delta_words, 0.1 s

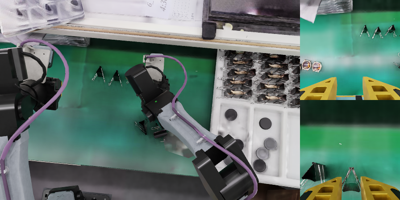R 7 981 348, 1 75 66, 100 2 -4, 17. L -241 737 241, 4 87 49, 99 1 -11, 25. Camera 1046, 0 96 27, 100 0 0

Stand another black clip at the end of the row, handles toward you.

R right 7 down 14 near 2 tipnear 2 tipright 1 close 17 L right 0 open 1
